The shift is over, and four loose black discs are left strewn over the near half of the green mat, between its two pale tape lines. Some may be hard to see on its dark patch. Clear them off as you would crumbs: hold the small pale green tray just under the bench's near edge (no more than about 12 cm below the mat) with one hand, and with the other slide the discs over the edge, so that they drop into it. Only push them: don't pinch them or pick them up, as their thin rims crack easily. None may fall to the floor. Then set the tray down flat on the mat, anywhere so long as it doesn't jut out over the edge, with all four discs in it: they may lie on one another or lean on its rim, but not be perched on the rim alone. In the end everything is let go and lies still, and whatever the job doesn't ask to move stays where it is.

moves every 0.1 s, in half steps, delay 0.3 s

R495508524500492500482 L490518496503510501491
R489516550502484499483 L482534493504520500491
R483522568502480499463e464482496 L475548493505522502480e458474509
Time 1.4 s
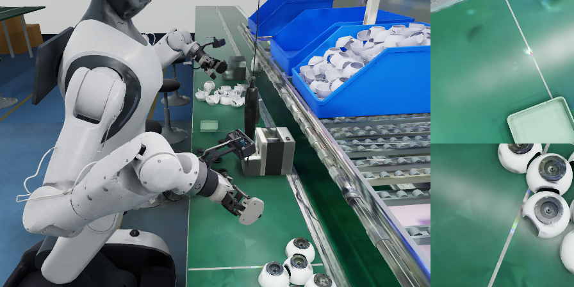C528 R517619404573559534541502409121e407626402 L507615622577557470465499407121e398621616

R483524572502478499472e456472488 L473552492505524502485e453464513
R481526562499480503482 L473552492506522504491
R482524564501480502470 L475548493506522504485
R481522569502478499473e477482492 L476546490505524502486e478470516
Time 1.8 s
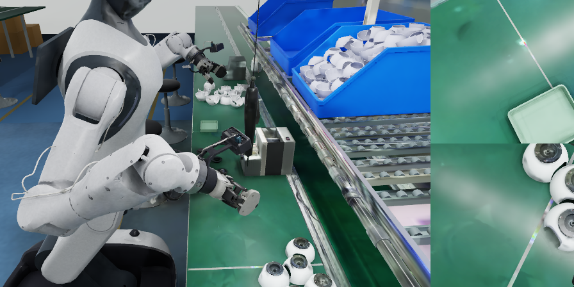C528 R515622415569558544552502415081e404625402 L503622620572558461450504414100e394619617

R484522564502480499483e477478488 L479542492505522502491e445390556
R483526562499480503471 L475548493507522506485
R483524568500480500473 L466556491509528507486e472298582
R484520564502480499483 L463560490509530507490e500336561
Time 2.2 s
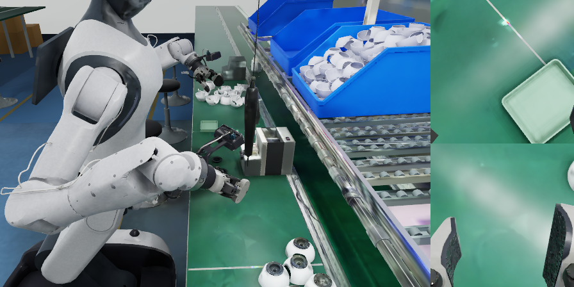C528 R512626428562557553564502423052e400622401 L500629619566558453438507422086e389608621

R484520564502480499471 L463562485509532507484e523372549
R483520568502480499474 L464562487508532508486e535414535
R484516565502480499485e504496494 L471550493508526508491
R485518563502480499500e506494493 L476540495509524505490
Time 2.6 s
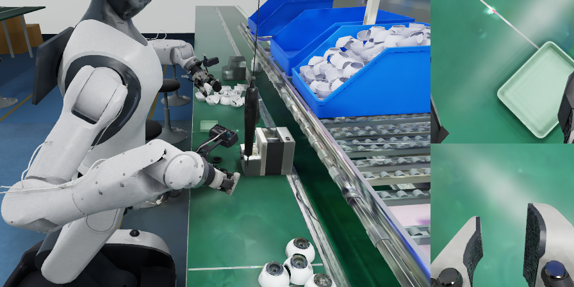C528 R508631440554557561574502432014e399621400 L495637617557561445425511435067e385584632

R482522566499478498500 L477538492507526501491
R482520566501480497500 L478538494505522502494
R485518567502480499500 L480538493506522504491
R484518570502478499500e523498488 L482536493507526501491
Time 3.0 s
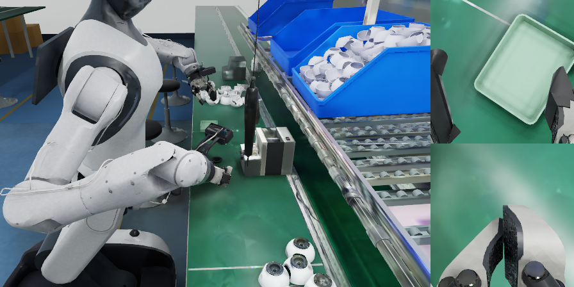C528 R505635453546556569582502443000e401621399 L490646615545566439414513451051e391575636

R485516563502480499500e522494486 L484532494507524501494
R483518562502480499500 L485532495505522502490
R483520568501478497500 L482534493505524502491
R485518563501480497500 L481532495507522501494
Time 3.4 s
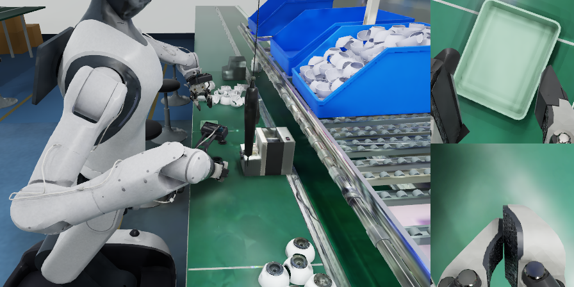C528 R502639466536555575589502455000e405622399 L486653614534569436407514466042e396574638

R487516557502482499500e536498487 L482528494507522501491
R488514553502484499500e537494484 L485526495505520502492
R487516547498484501500 L488524497505518502495
R490512539500488500500 L488520498503514503500
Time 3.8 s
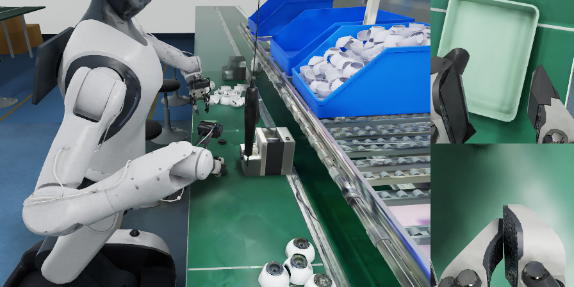C528 R499642479527554580595502468000e410623398 L483658613523572435403515483031e402573640

R496506521499492498500 L492512497503510501500
R497504519502494499500e518492490 L495510498503508501494e504508500
R497506519502494499500e521488487 L494510496502508499494e504508500
R495510515498494501500 L499506498502506499500
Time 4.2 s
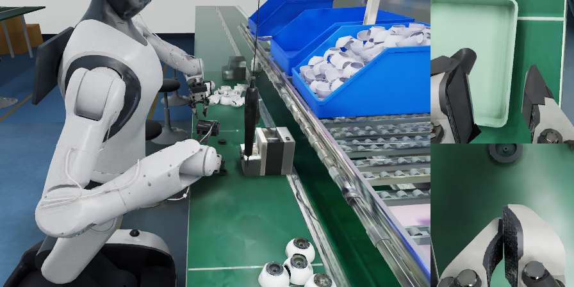C528 R497645486519554582597501476000e416623397 L481662613516574435401515493026e406572641

R497506514498496501500 L496508500501506502500
R498504512499496498500 L496508500
R498502510e513490490 L496508500502504499500
R498502512500496500500e515486485 L496506500502504499500
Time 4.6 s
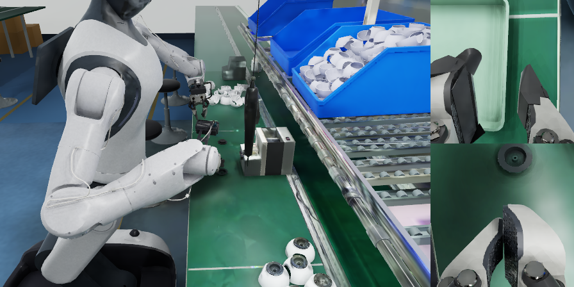C528 R496646490517554583598501479000e419622396 L480663612513575435401515498021e407573641

R497506508 L495504498501504502500
R499502509 L495506498501504502500
R500502504 L497504499
Re506492493
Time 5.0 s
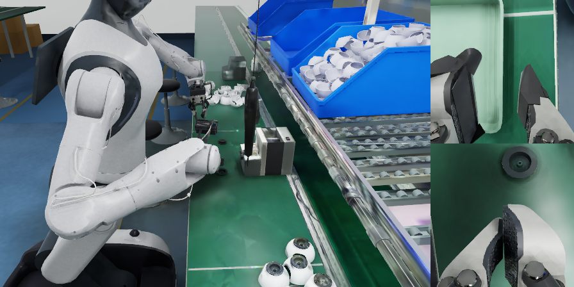C528 R496647492515554583598501482000e421621395 L479664612511575435401515500021e408572641

Re506492493
hold
hold
hold
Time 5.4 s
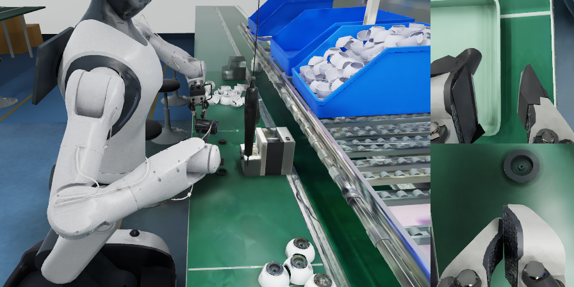C528 R496647493515554583598501482000e422621394 L479665612510575435401515501021e409572641

L501504497
L502508495
L502510495
L503510497
L505508496
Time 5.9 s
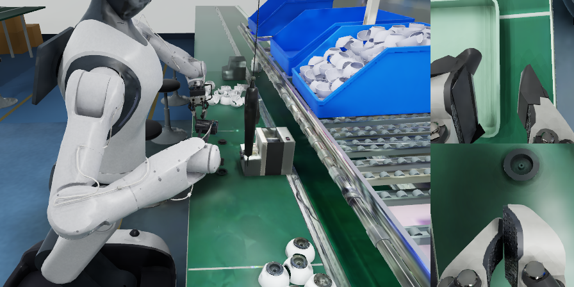C528 R496647493515554583598501482000e422621394 L479665612510575435401514501021e410572641

L505508496
L503510497
L500512500
L500512500
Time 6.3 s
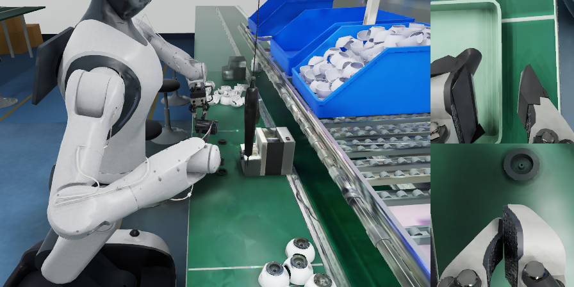C528 R496647492515554583598501482000e422621394 L480667611510575435401514501021e412572642

L500508500
L500508500
L503510501
L501508502
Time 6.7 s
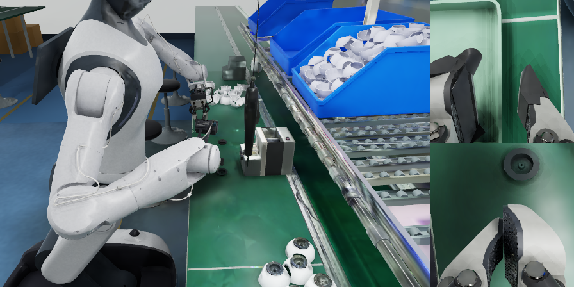C528 R496647492515554583598501482000e422621394 L480669610510575435401514502021e413571642

L501508502
L500510500
L500500500
hold
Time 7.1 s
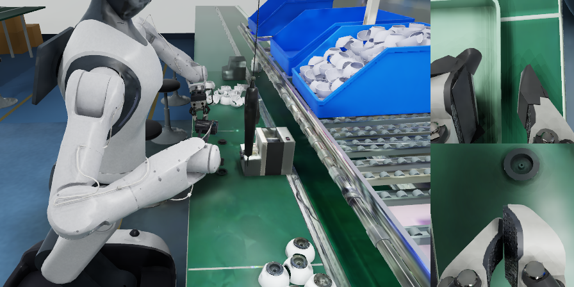C528 R496647492515554583598501482000e422621394 L480670611510575435401514501020e415571642

hold
hold
L500500500500500500480
L500500500500500500480
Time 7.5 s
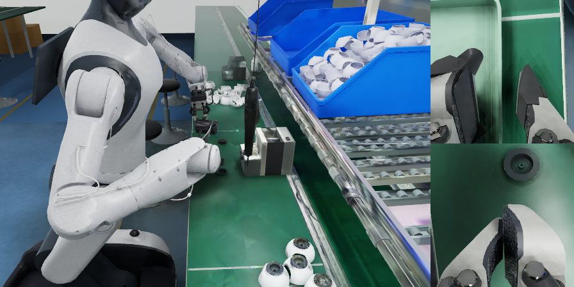C528 R496647492515554583598501482000e422621394 L480670611510575435401514501019e415571642

L500500500500500500490
hold
hold
hold
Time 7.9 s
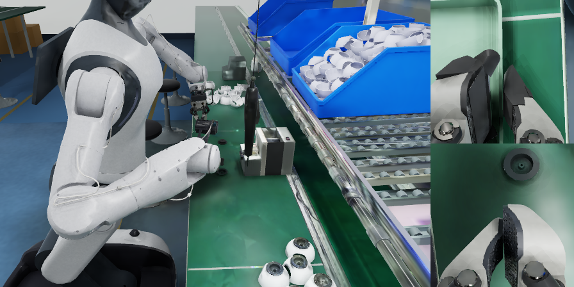C528 R496647492515554583598501482000e422621394 L480670611510575435401514501002e415571642

L500494500
L500488500
L502472499
L506456499
L508468499
L508486499
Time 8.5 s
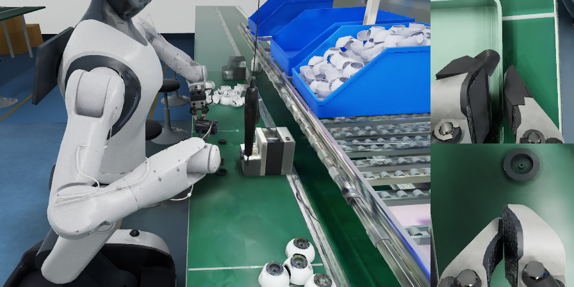C528 R496647492515554583598501482000e422621394 L479668611509576435401513502002e413571642

L504496500
L504496500
L504496500
L504498500
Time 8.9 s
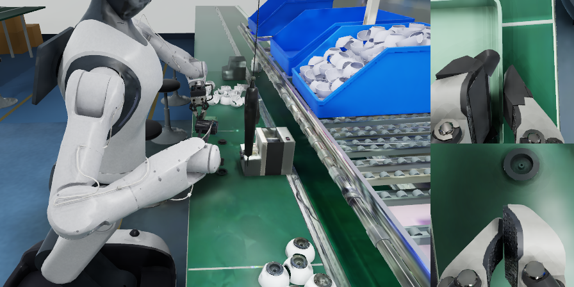C528 R496647492515554583598501482000e422621394 L480665611509575435401514501002e410572641

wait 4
R507506510502496499500 L480500478
R512512519501494497500 L459500454500498500498
R511506515 L467500464
R511506515501498497500e522500500 L469498463
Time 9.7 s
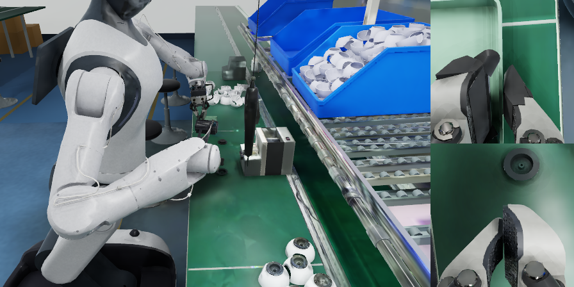C528 R496648493514554583599501483000e423621394 L479664609510575435401514501002e408572641

R512512519499496498500e527502502 L460502456499498498498
R515518520499494498500 L445502443
R511508515 L465502465
R512508517501496497500 L465500463500498500498
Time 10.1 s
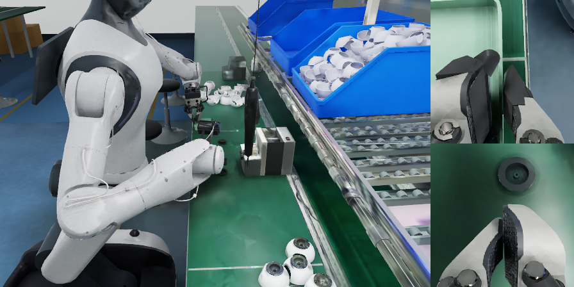C528 R498650496513554584599499485000e426623396 L472665601511575435401515500002e399574639

R513510521500494496500e528502505 L457502455
R516514523e533502506 L445500441498498501498
R518516521498496496500 L445502443500496500498
R516514522499494498500 L445504443
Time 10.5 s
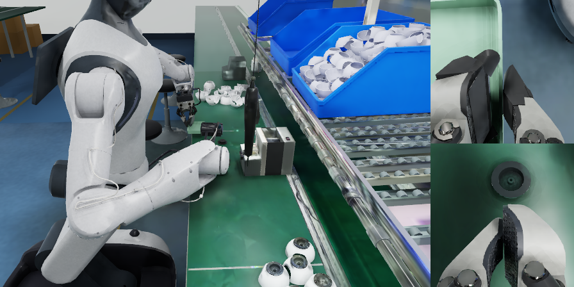C528 R501652500511553584599497489000e431625399 L464665593513575435401516499002e389575635

R515510524501494497500 L446504440
R511506515e524494501 L464502461
R510508518501496497500e527492497 L471504458498498501498
R513516516498494496500 L473510446
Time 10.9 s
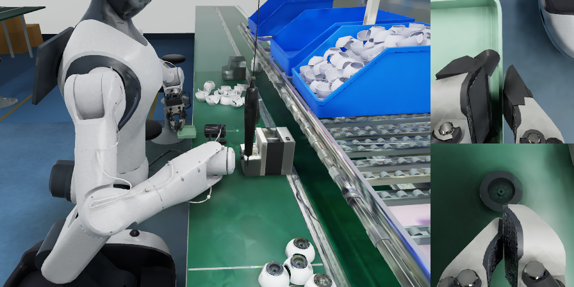C528 R504655503509554584600495492000e436626401 L455665581515575436401517497002e380576630

R516516523 L463508429
R510506518 L477504456
R510506518501496497500e527492502 L489506453
R512512519501494497500e534490503 L498514440
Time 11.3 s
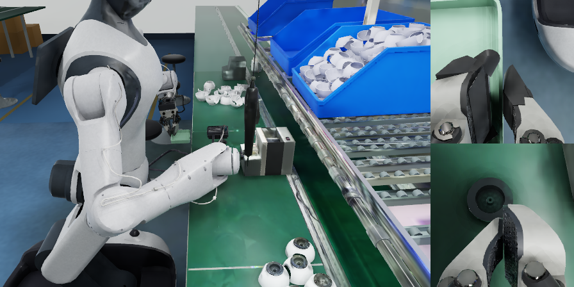C528 R507658507508554584600493494000e441626402 L449666572515575436402517497002e376576628

R517516519498494496500 L499512420
R512508512 L498508449
R506504515502496499500 L500508448
R506506515e524490501 L506514439
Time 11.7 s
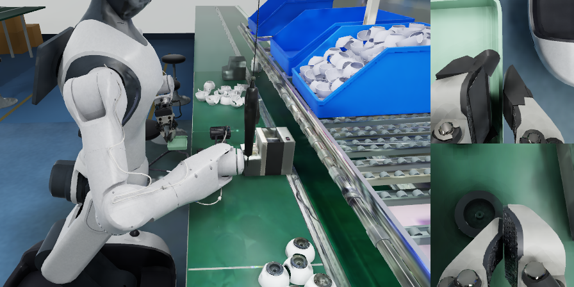C528 R509661510507554584600492497000e445626404 L449669561516575436401517496002e377579628

R510508518499496498500e529486501 L506512421e557536526
R508506508 L503508451e544518521
R503502503 L499508451
L505512439
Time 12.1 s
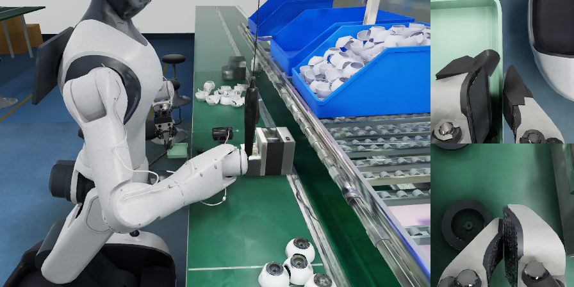C528 R510662513505553585600491499000e448626405 L450671549516575436402517495002e383586630

Re511484489 L507510423
Re513480486 L506504447
L506502447
L506506439
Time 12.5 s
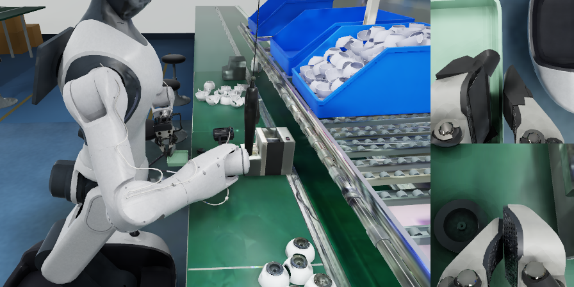C528 R511662514505553585600490500000e450625405 L450674538515576436401516496002e389596630

L508502421e509576455
L507500449e515542479
Re512480488 L505498450
Re513478486 L504502444
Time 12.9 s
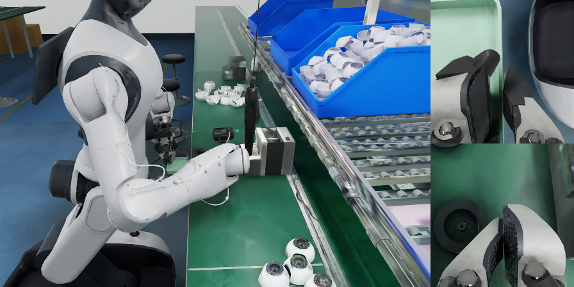C528 R511662513505554584600490500000e452623404 L452675527515575436401516496002e389608623

R500500496 L504496438
L504498448e516536471
L502498469e518518490
L501498476
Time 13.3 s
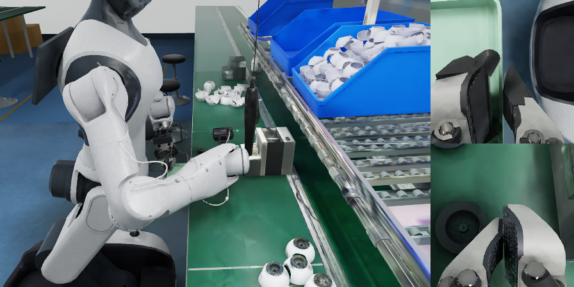C528 R511662513505554584600490500000e453621403 L453675517515575436401516496002e391618616

L501500476
Re509486492 L500498474
Re511484491 L500500478
L499500483e514508498
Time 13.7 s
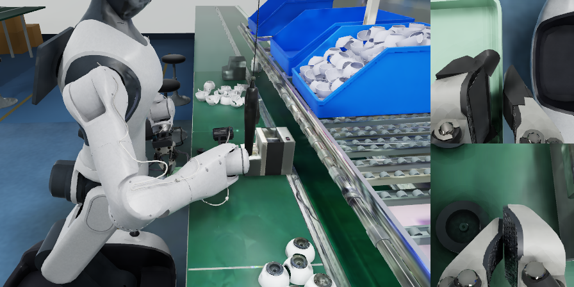C528 R511662513505554584600490500000e453620402 L454675511515575435401516496002e394623612

L501500487e516506502
L500500489
L498502490
L499500487
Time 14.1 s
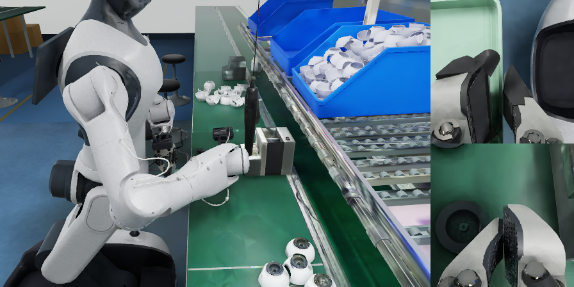C528 R511662513505554584600490500000e454619401 L454675508515575435401517496002e395625610

L500500489
Re507490495 L499498494
Re507490495
hold
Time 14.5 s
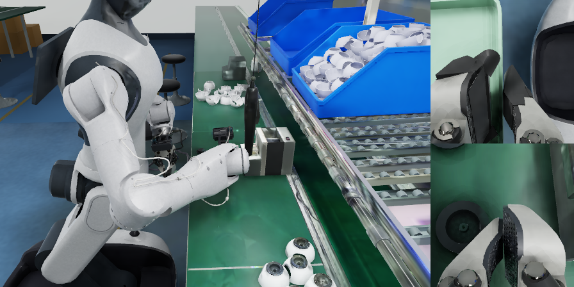C528 R511662513505554584600490500000e455619401 L454675506515575435401516496002e396626609

hold
hold
hold
hold
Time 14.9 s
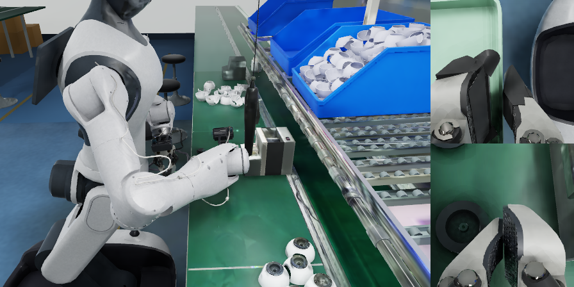C528 R511662513505554584600490500000e455618401 L454675506515575435401516496002e396627608

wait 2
R501516517
R501530532
R494532531502500504500
R490526522501500508500
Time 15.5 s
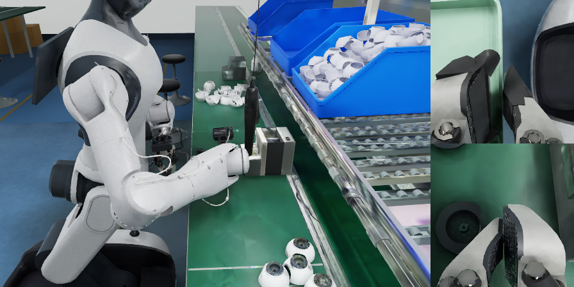C528 R511663514506554584599490500000e456618402 L454675506515575435401517496002e396627608

R476518510500500515500
R463508505500500520500
R444504500498498512500 Le508498509
R429504497 Le511496511
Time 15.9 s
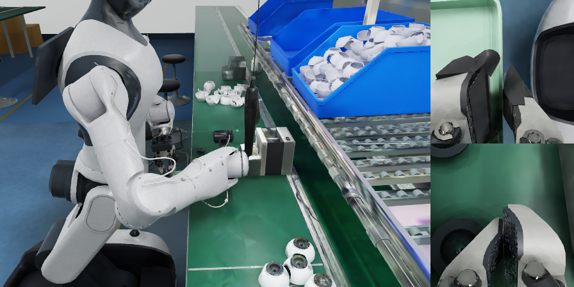C528 R509667518503553585600496499000e456621404 L454675506515575435401517496002e396627608

R447506499
R446506497
R438502496
R425504497
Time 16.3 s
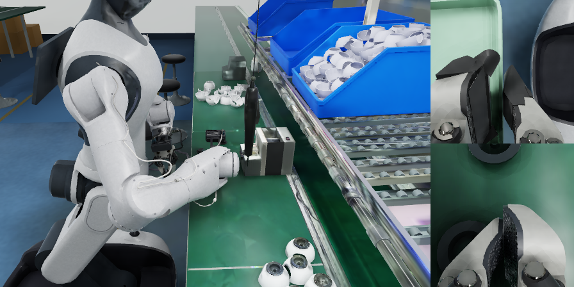C528 R498668519499553585600501501000e452620401 L454675506515575435401517497002e397627609

R425504497501500506500
R423504498499500509500
R428504498499498509500
R428504498500498520500e468502492
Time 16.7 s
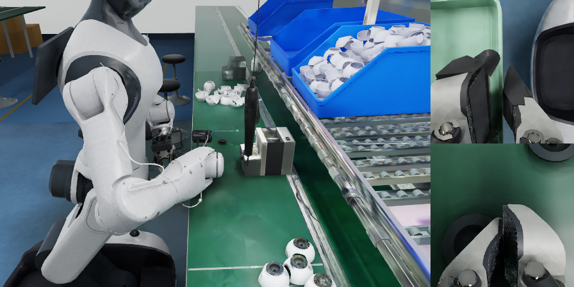C528 R486668518500553585600502499000e447619398 L454675506515575435401517496002e397626609

R425506497498500531500e469506494
R443504498500500526500
R473498498500500511500
R495494498
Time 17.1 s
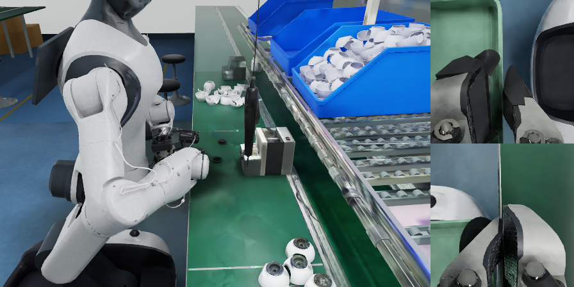C528 R472668518492553584599516500000e442619395 L454675506515575435401517496002e398626609

R522486500
R544484501
R562476513501500491500
R561470522500500485500
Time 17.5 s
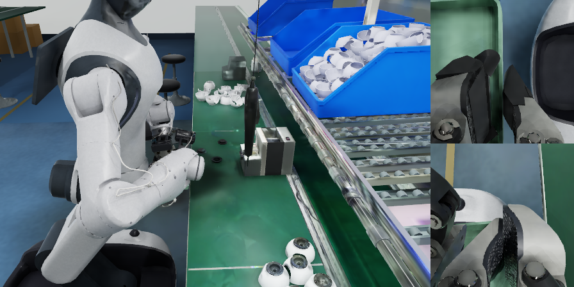C528 R469667518488552584598521500000e441619395 L454675506515575435401517496002e398626609

R563476530500500480500 L500500526
R566486533501500478500 L498500551
R564496534501500482500 L499502570
R561496535501500487500e523530544 L497502575
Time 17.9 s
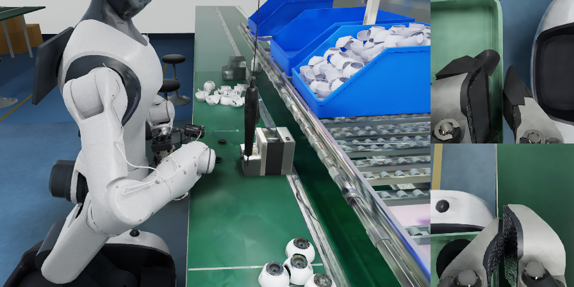C528 R481662521493553584599513500000e446621399 L454675507515574435401516497002e397624612

R551498528500500489500e516526539 L499502564
R547496530502502488500 L498502562
R546500526500502489500 L498500557
R541498524501500491500 L497502555
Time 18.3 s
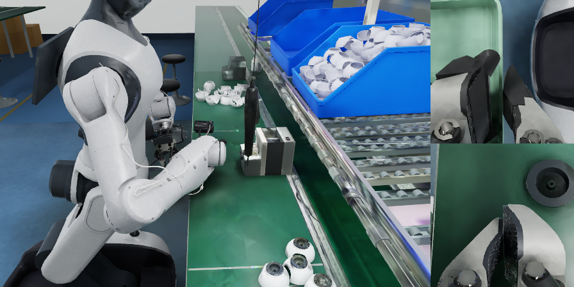C528 R492662527498554584600502500000e451625406 L453675520515575435401516496002e397614623

R532498519501500493500 L498500542
R518500512 L499500522
R515500509500500496500 L499500518
R517502510 L499498518
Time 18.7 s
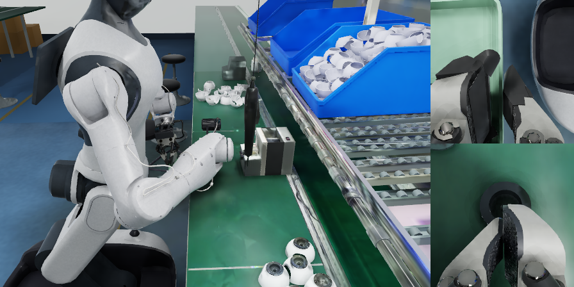C528 R500662531503553584600496500000e454627411 L453675530515575435401516496002e398603630

R518500512500498496500 L500500520
R517500510 L498500516
R514500507498500496500 L499500513
R511500506 L498502512
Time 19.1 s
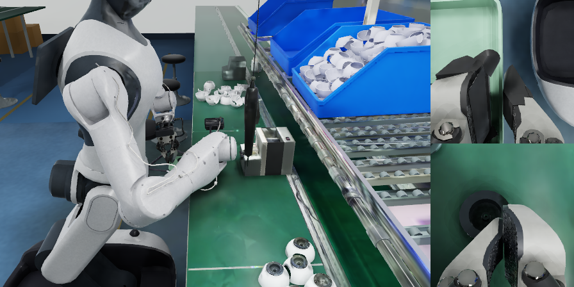C528 R503662533504553585600493500000e456628413 L453675534515575435401517496002e399598633

R509502507 L500500511
R509502507501500497500 L500500511
R509502507 L500500511
R506502504 L501500508
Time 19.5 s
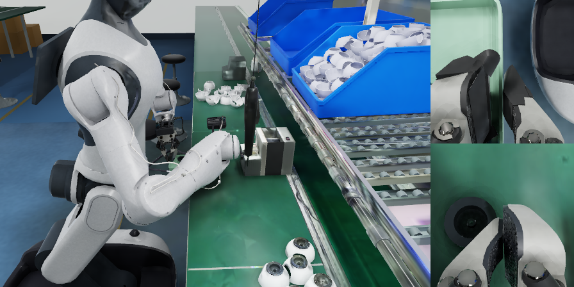C528 R506662534504553584600492500000e458628415 L453675536515575435401516496002e400595635

R503500503 L500502504
hold
hold
hold
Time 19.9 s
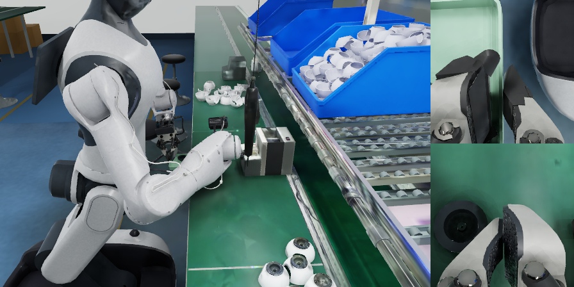C528 R507662535505553585600491500000e458629416 L453675537515575435401516496002e401593636

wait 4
R498516516
R494532533
R487530531500500504500
R485524521501500508500
R482514508501500513500
R473506503500500520500
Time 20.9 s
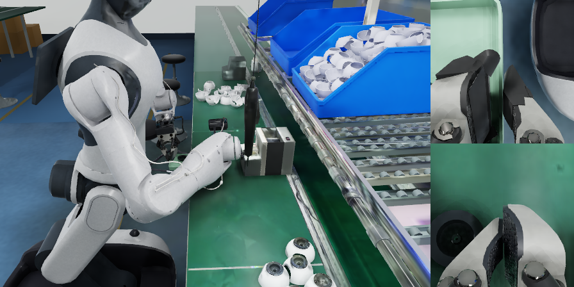C528 R506666539505553584600491500000e459630419 L453675537515575435401516497002e401593636

R459502500499500513500
R449498502
R432502498
R422504496
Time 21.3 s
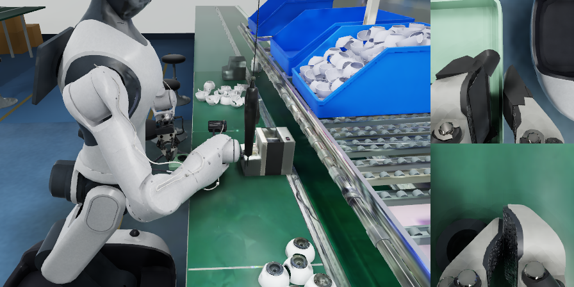C528 R502668540500554584600500499000e457631420 L453675537515575435401516497002e401593636

R425502497e454512483
R425502497501498506500e453514487
R423500498502500510500
R431502497500500511500
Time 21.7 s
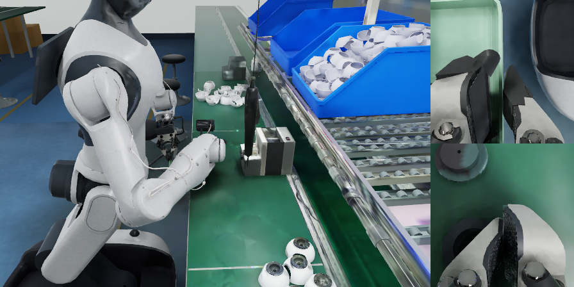C528 R488668540500554584600500500000e451633417 L453675537515575435401516496002e401593636

R427504496499500522500
R423504498501500532500
R441504499500500526500
R472500496498500512500
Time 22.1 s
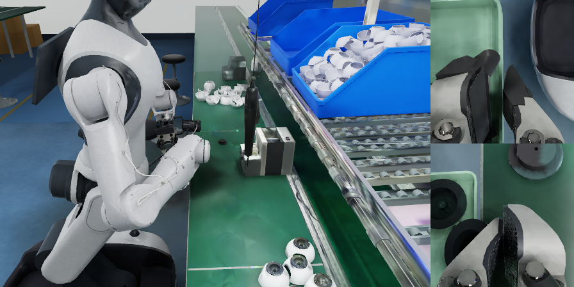C528 R475668540495554584600510500000e444634415 L453675537515575435401516496002e401593636

R493490499
R520484500
R544480501
R556474509502502495500
